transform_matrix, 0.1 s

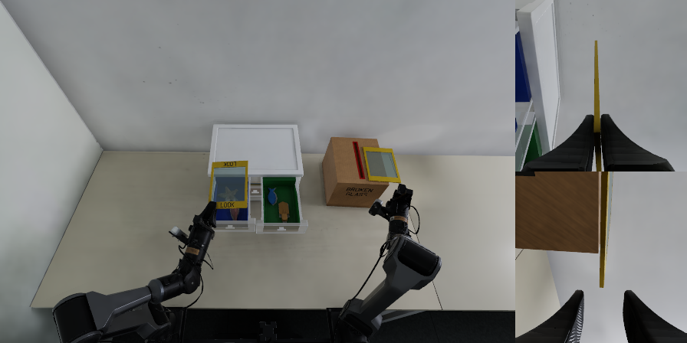R 418 -522 196, 94 -34 -8, 8 -1 100, 28. L 284 141 309, 96 -25 12, -9 10 99, 4. Camera -100 12 1055, 57 -1 -82, 1 -100 2
right matrix: 0.340 0.077 0.937 0.418 0.940 -0.010 -0.340 -0.522 -0.017 0.997 -0.076 0.196; gripper: 0.028
left matrix: 0.260 -0.092 0.961 0.284 0.963 0.103 -0.251 0.141 -0.076 0.990 0.115 0.309; gripper: 0.004

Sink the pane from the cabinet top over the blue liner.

right matrix: 0.340 0.078 0.937 0.418 0.940 -0.009 -0.340 -0.521 -0.018 0.997 -0.076 0.196; gripper: 0.027
left matrix: 0.237 0.083 0.968 0.277 0.969 0.046 -0.241 0.137 -0.065 0.995 -0.070 0.265; gripper: 0.000
